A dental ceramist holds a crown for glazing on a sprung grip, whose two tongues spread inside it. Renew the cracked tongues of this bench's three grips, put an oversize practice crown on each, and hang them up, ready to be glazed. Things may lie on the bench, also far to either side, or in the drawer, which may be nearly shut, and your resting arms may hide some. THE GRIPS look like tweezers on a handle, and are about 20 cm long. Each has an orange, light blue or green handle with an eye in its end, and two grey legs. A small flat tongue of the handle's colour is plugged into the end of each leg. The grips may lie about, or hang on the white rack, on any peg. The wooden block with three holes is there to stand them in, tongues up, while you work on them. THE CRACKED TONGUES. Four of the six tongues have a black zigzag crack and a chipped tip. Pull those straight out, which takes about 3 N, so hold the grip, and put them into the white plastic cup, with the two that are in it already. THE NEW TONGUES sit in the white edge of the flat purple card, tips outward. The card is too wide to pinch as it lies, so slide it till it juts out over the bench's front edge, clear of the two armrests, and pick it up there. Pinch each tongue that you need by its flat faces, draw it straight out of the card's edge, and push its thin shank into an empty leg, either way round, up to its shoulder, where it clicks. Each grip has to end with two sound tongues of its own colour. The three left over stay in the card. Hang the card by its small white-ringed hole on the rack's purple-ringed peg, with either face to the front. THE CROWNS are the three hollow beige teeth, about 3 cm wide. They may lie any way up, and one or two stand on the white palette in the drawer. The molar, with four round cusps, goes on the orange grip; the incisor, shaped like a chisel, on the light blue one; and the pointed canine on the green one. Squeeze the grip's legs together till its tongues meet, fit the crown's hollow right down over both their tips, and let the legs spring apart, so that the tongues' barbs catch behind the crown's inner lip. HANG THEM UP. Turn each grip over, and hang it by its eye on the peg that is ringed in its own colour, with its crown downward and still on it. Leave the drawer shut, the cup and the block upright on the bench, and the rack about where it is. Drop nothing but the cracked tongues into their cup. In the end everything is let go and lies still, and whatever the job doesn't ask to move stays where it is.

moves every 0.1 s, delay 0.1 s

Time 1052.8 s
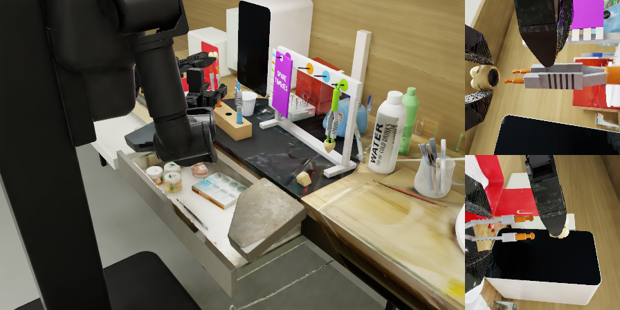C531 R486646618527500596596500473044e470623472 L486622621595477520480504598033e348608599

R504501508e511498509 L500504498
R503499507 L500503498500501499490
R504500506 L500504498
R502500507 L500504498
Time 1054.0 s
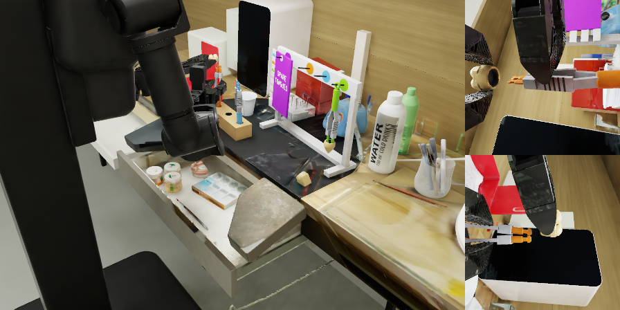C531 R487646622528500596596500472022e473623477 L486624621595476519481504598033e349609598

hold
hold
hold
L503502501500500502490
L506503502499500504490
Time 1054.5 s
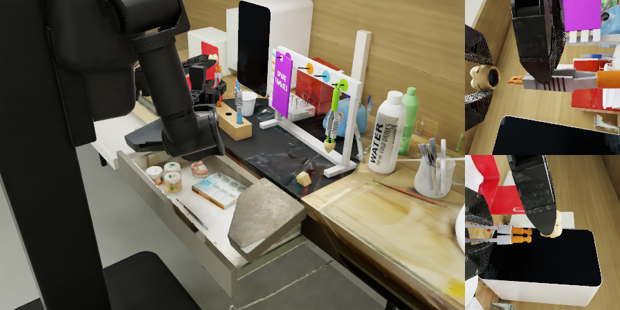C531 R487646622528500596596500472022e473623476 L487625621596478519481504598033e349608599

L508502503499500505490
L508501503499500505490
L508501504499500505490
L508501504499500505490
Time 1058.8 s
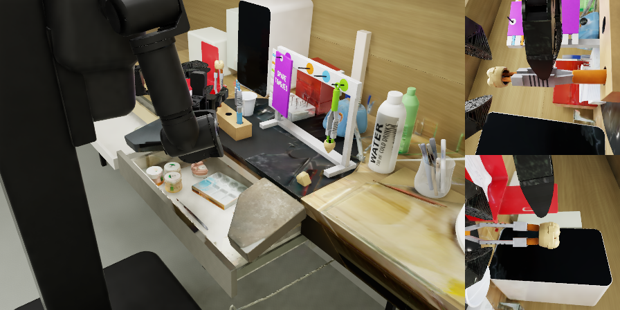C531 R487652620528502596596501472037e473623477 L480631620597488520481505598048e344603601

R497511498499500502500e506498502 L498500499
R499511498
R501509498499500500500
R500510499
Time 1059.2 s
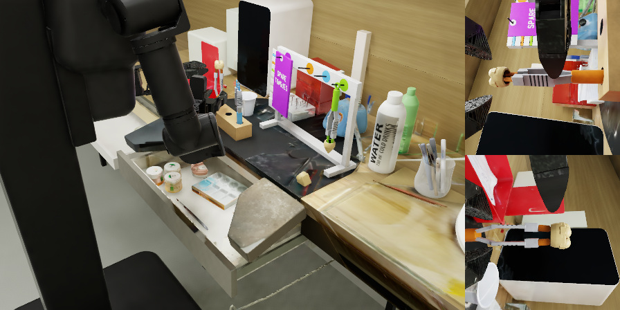C531 R487656620528503596596503472037e473623478 L480631620597489520481505598048e343602601

R499508499499500501500
R498509499
R498507499e506498501
R498504499e507498501
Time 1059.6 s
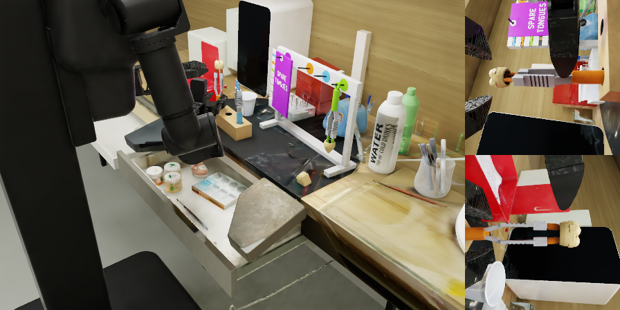C531 R486658619528504596596504472037e473623478 L480631620597489520481505598048e343602601

hold
R502501499
hold
R502501500
R502501500
hold
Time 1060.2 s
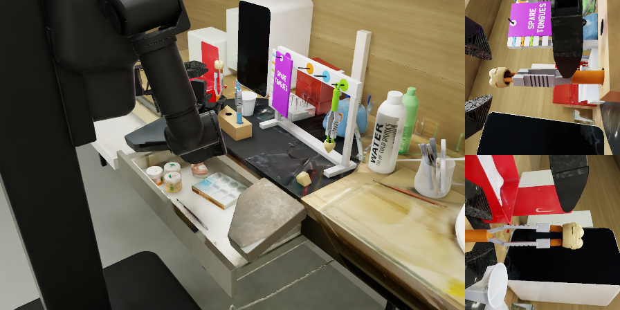C531 R486658619528504596596503472037e474622479 L480631620597489520481505598048e343602601

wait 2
R501504502499499500500
R502506504
R502506505499499499500
R500504506
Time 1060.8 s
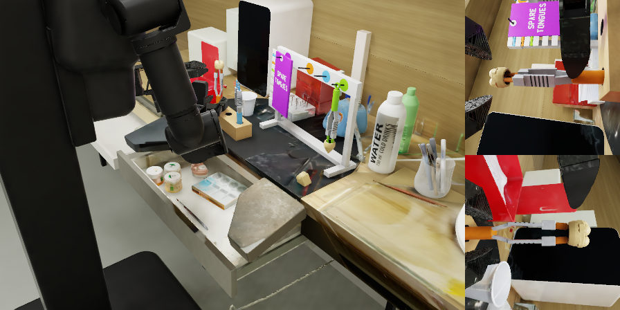C531 R487661620527506596596502473037e475622481 L480631620597489520481505598048e343602601

R501504506499499499500
R500504506e506498509
R500503505500499499500e507498508
R499500504500499498464
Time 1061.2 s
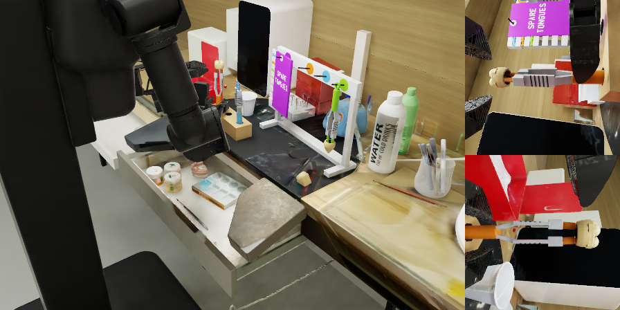C531 R488663622526506596596501474037e476622482 L480631620597489520481505598048e343602601

R500499502500500499464
R499498501500500500473
R500499501500500500484
R500499501501500500484
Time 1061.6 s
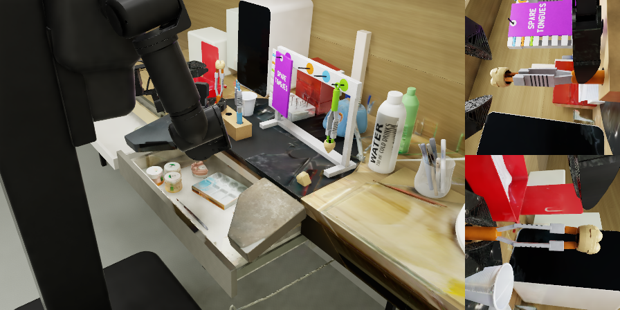C531 R488663622526507596596500474018e476622483 L480631620597489520481505598048e343602601

R500499501501500500484
hold
hold
hold
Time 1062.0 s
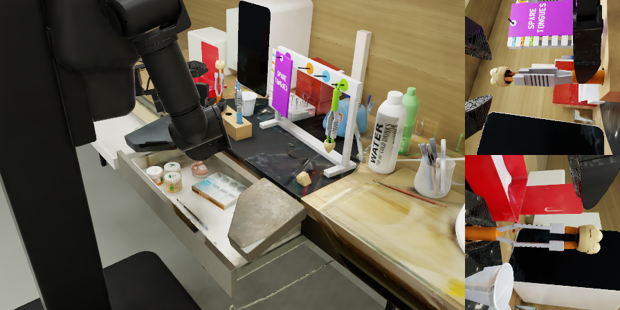C531 R488663622526506596596500473018e478621482 L480631620597489520481505598048e343602601

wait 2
R499475500
R499451500
R502449498500498496490
R504464495498498493490
R509477490494498487490
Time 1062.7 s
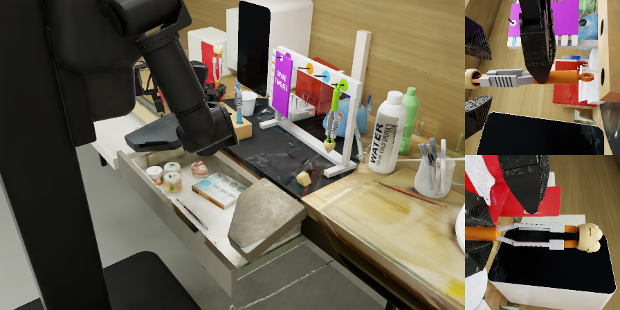C531 R488647622526508596597496474018e484619477 L480631620597489520481505598048e343602601

R508477489493497483490
R511476488492496482490
R512476488492496482490
R513475487493496482490
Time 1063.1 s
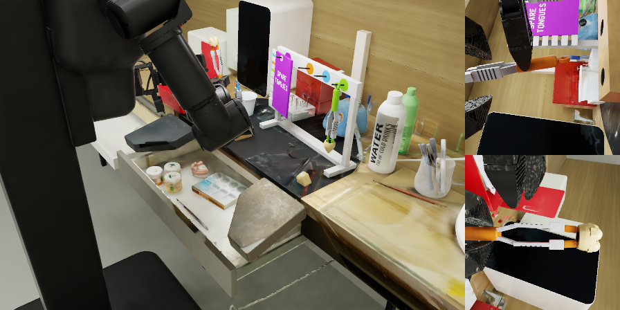C531 R492639618524513596593470481018e494613472 L480631620597489520481505598048e343602601

R512476486493496482490
R512476485493496482490
R513474485493496482490
R514473484493496481490
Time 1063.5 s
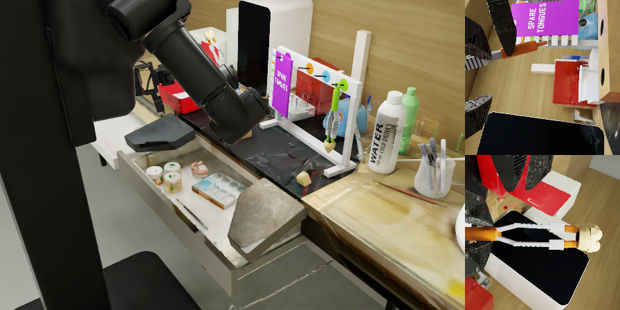C531 R496631612522518596584446491018e504606468 L480631620597489520481505598048e343602601

R515473483493496481490
R515473482493496482490e519477488
R517472482493497481490e518476488
R518472480493497481490
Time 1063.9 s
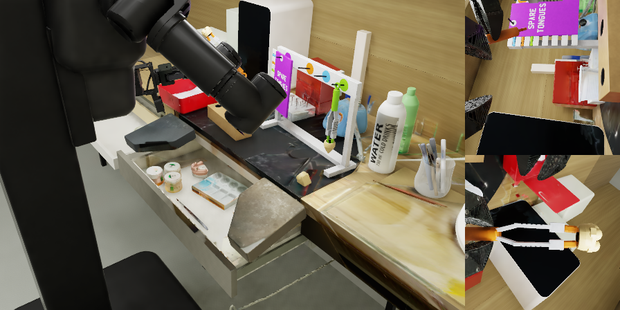C531 R502621605523522595566425501018e512596464 L480631620597489520481505598048e343602601

R517472480493497482490
R520471478493498482490
R520471478493497481490
R521472476493498481490
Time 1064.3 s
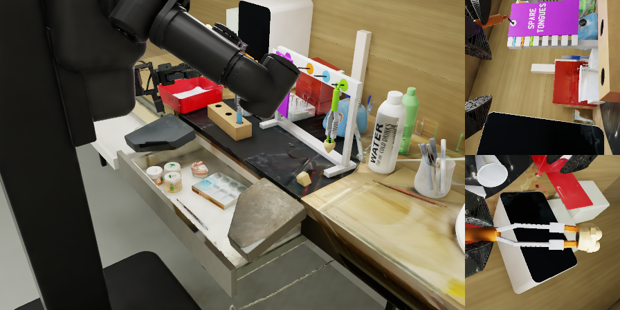C531 R509610597524526594545412513018e519584459 L480631620597489520481505598048e343602601

R523473475492499481490
R522474475492499481490
R524475475493499481490
R524479474492500481490
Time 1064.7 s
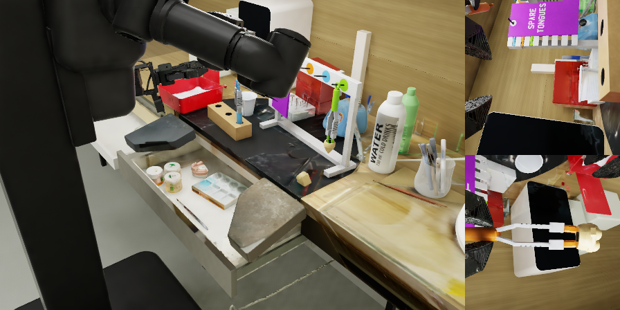C531 R518599586530529591517405525018e522569451 L480631620597489520481505598048e343602601

R525480474492501481490
R523483475492502482490
R523486475492502482490e491486477
R521491476491502482490e490491479
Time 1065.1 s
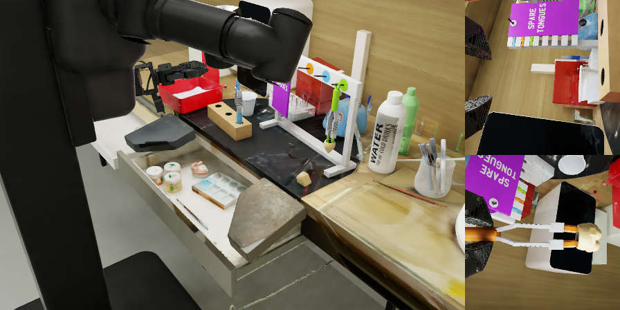C531 R527592577539530587491407535018e520562443 L480631620597489520481505598048e343602601

R522496475491503483490
R520500478491504484490
R520501479491504483490
R517506482491504483490
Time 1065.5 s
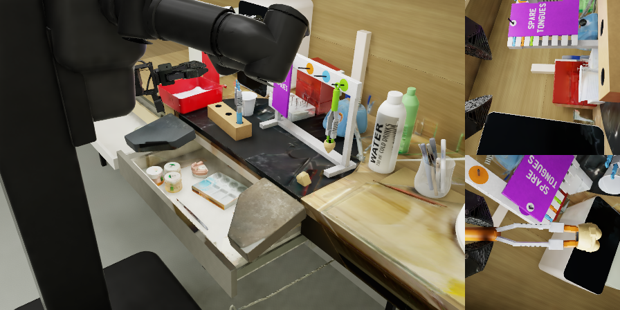C531 R534591569550528582470417547018e518560438 L480631620597489520481505598048e343602601

R518509482490505483490
R514514485490504484490
R512516487490504485490
R510520489490505485490
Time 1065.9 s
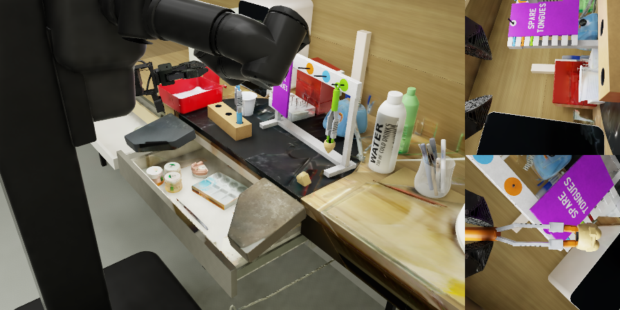C531 R539594564561525576457431558018e518561439 L480631620597489520481505598048e343602601

R508520491490505484490
R506525493489505485490
R506526494489505485490
R504527497489504485490e503520515
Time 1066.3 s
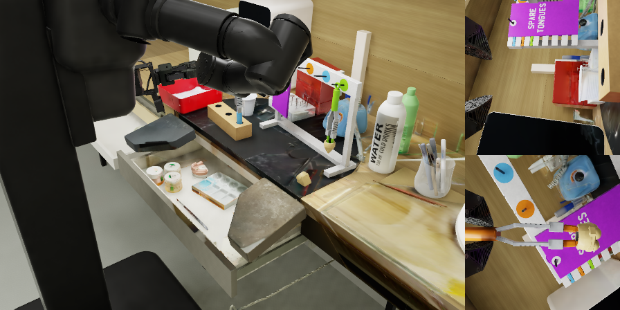C531 R543601561572519567447451570018e520567444 L480631620597489520481505598048e343602601

R503528498489505486490e502522517
R503530498490506486490
R501531500490505485490
R500532502489506485490
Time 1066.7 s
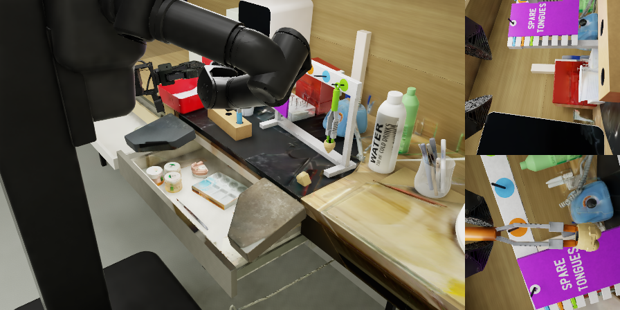C531 R545611560580510559445474579018e521575452 L480631620597489520481505598048e343602601

R499532503490506486490
R497521503494503492490
R499518503495503494490
R502516503495503493490
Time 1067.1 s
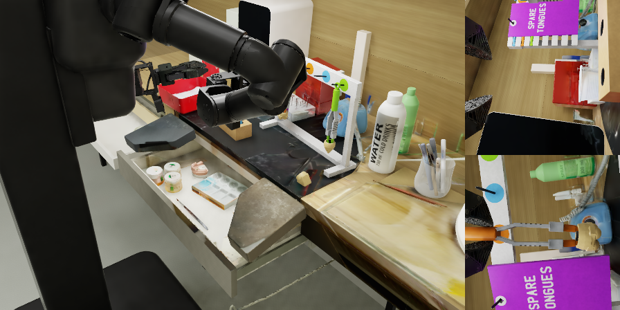C531 R544619561585504553448491585018e520582460 L480631620597489520481505598048e343602601

R501517503495503494490e492518506
R501513502496503495490e491517501
R502511501497502497490
R504508502
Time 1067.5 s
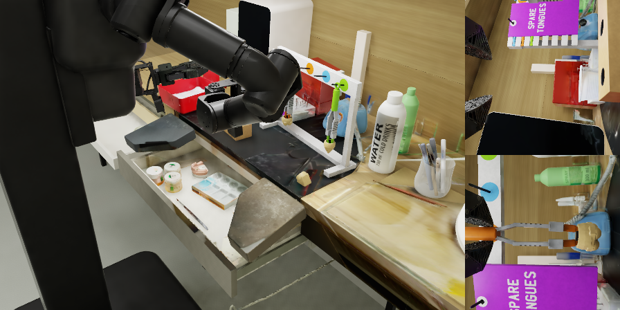C531 R545624563587500550450499587018e519587463 L480631620597489520481505598048e343602601

R506505502
R506504502499500499490
R506504502e495507497
R505504502e494508496
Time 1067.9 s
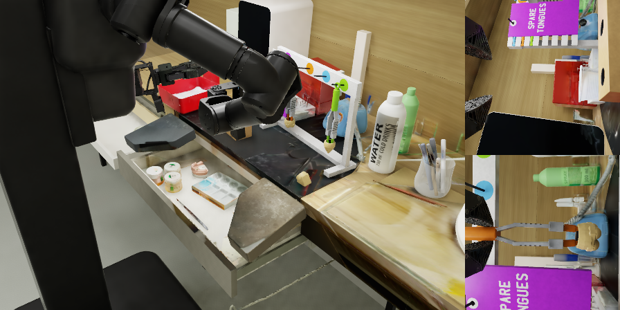C531 R547626565587499550450500587018e518589464 L480631620597488520481505598048e343602601

R503504498
R502503497
R501501498
R501501498
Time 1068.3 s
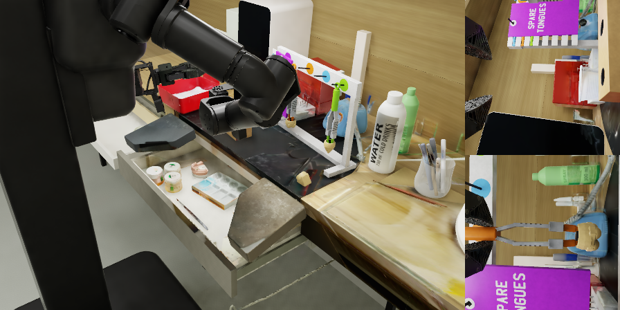C531 R548626565587499549451500587018e517590463 L480631620597488520481505598048e343602601

R501501498
R501501499
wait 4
R506502502500501500490
R511504504501501500490
R511504506
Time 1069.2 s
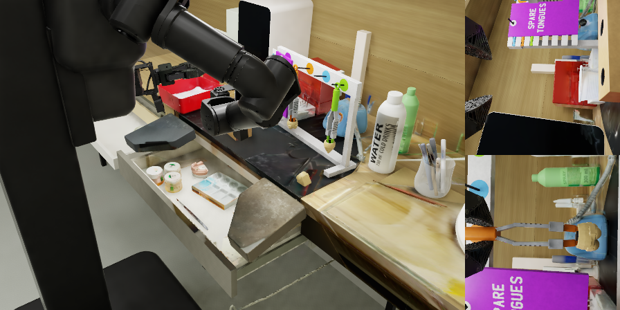C531 R550627565587499549451501587018e517590463 L480631620597488520481505598048e343602601

R509504506
R507502506
R506501505
R504500503e497505500
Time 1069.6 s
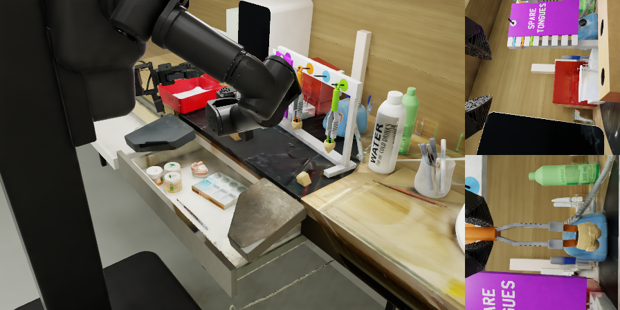C531 R553628567587499549451500587018e516591465 L480631620597488520481505598048e343602601

R505501503e497505500
R505503502
R506504503
R503502503
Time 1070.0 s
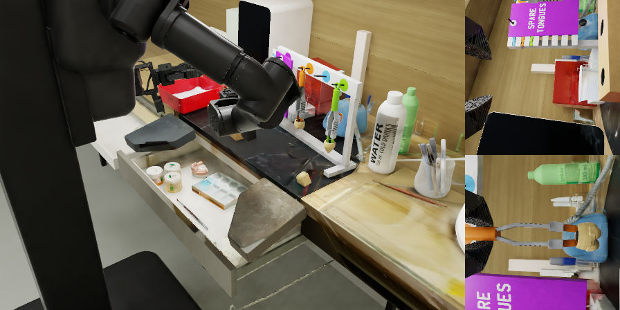C531 R555629568587499549451500587018e516592465 L480631620597488520481505598048e343602601

hold
hold
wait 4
R500500500500500500514
R500500500500500500513
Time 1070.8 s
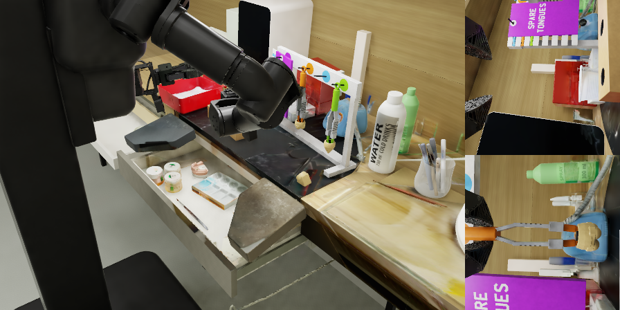C531 R556629569587499549451500587022e516592465 L480631620597488520481505598048e343602601

R500500500500500500512
R500500500500500500505
hold
hold
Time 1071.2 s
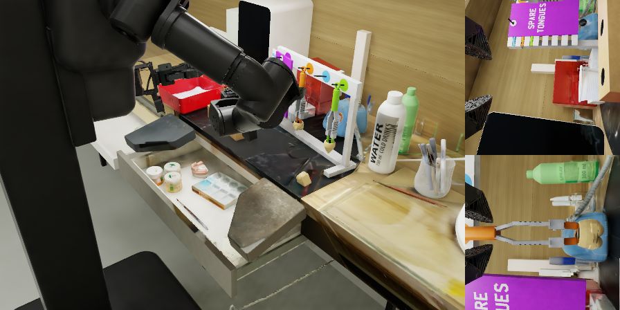C531 R556629569587499549451500587030e516592465 L480631620597488520481505598048e343602601

hold
hold
R487500493
R474501485501500501500
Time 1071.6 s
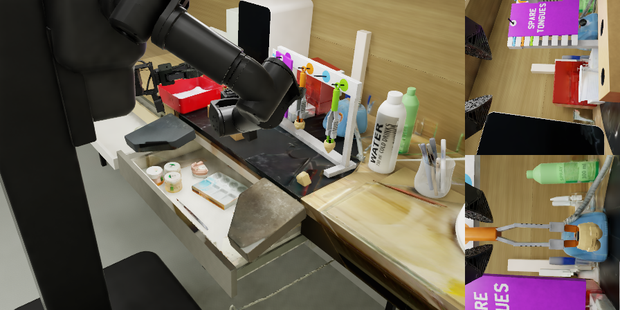C531 R554628568588498548452500588030e516592465 L480631620597488520481505598048e343602601

R477505487
R488508487502498507500
R494508485504496511500
R498511482505495515500
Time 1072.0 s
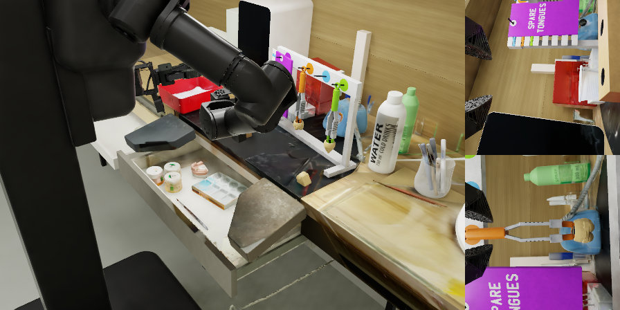C531 R548630563586504552449491586030e515591460 L480631620597488520481505598048e343602601

R501513481506496517500
R503511481507496517500e495489471
R502512482506496518500e494487471
R503512480506498518500
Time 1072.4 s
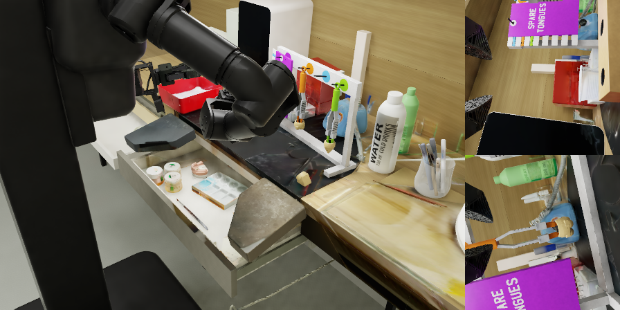C531 R548636557578521559448470580030e514586449 L480631620597488520481505598048e343602601

R503510481506498518500
R503510482505499518505
R503509481505499518505
R503507483505499518507
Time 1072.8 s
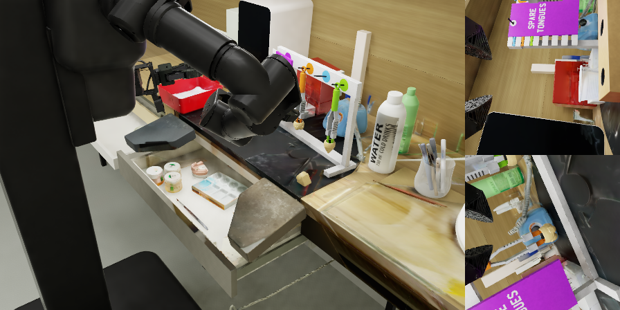C531 R549641550567538563459448575034e512578439 L480631620597488520481505598048e343602601

R504508482504500518500
R504506484504501518505
R505505484504501518500
R505505484503501518500
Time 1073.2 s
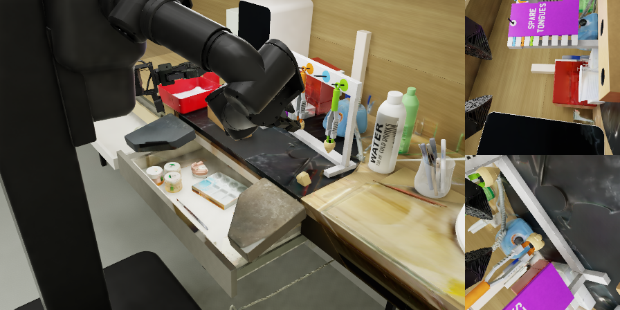C531 R549647544554553565477435572039e510569431 L480631620597488520481505598048e343602601

R506504483503502517500
R507503484503503517505
R506505484502503518505
R508504484501503518506
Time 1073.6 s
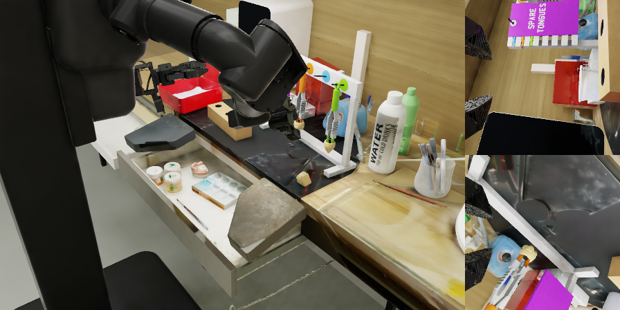C531 R549651537539565565499429571043e508561426 L480631620597488520481505598048e343602601

R509505484501504517500
R510504484500505517505
R508506484499504518500
R509506484499505517505
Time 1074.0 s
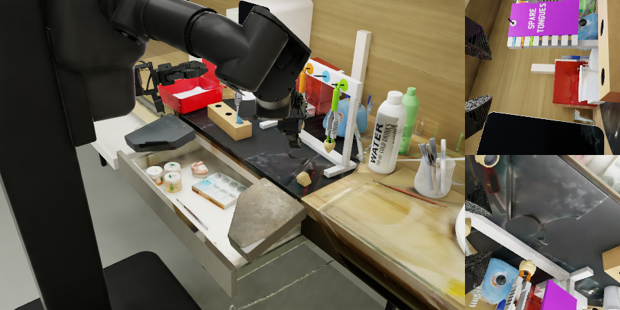C531 R550655531524574563522433571048e507557425 L480631620597488520481505598048e343602601

R509507484498506517500
R506508484497505517500
R507507486497505517500
R506508486497506517505
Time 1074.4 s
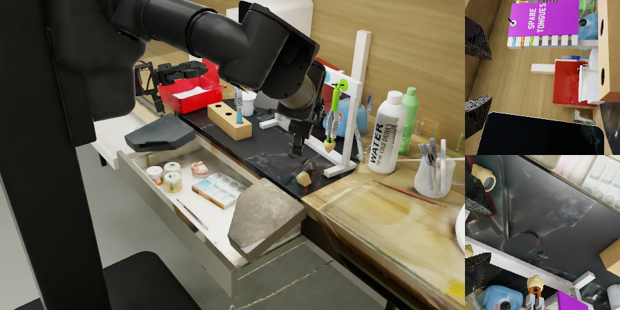C531 R551658525510581558542443571051e508557426 L480631620597488520481505598048e343602601

R506509486496506517505
R504510486495506517505
R505509487495506517500
R504509487494506517500
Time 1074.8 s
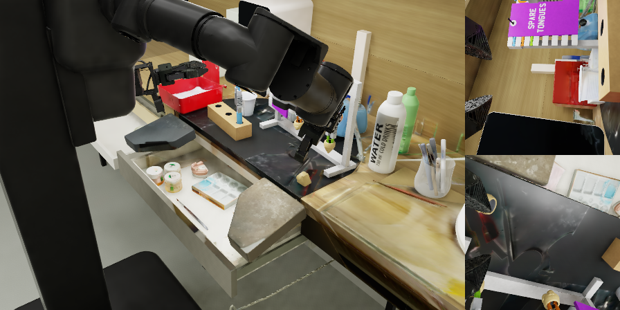C531 R552662519493585552561462570056e511560430 L480631620597488520481505598048e343602601

R505509486493507516500
R504508488494506515500
R504507490494505512500
R503505493495504509500
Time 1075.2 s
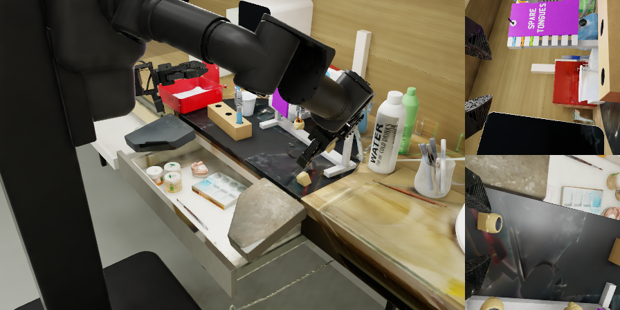C531 R553666513478587545573484567056e514564434 L480631620597488520481505598048e343602601

R502502498498502505500
R502502497498501504500
R501503495497502506500
R502503495496503506500
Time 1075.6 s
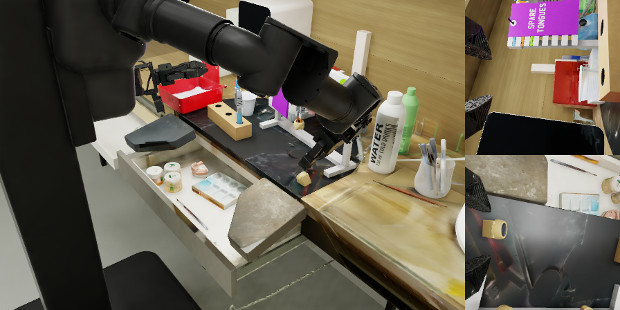C531 R553667511472587542576493565056e516566437 L480631620597488520481505598048e343602601

R502503495496503506500
R501503496497502506500
R502502498498501504500
hold
